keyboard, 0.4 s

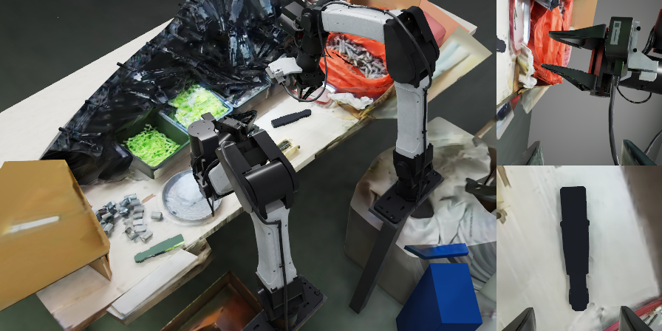R 144 980 999, -16 99 -6, -39 0 92, 45. L 23 930 845, 60 8 80, -10 -98 17, 43. Camera 1083, 1 79 61, 100 -1 0

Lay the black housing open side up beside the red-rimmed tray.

R> x1 L> w1
